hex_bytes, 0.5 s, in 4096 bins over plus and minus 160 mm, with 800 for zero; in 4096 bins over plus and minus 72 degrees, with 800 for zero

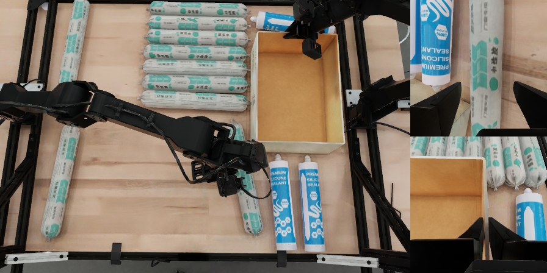R 225 813 494, -63 78 3, 4 -1 100, 3. L 92 854 134, 42 90 -13, -90 40 -16, 56. Camera 915, 1 97 25, 100 -1 0

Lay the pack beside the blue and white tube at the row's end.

800800800800800800FFF7A57F899380180180051E
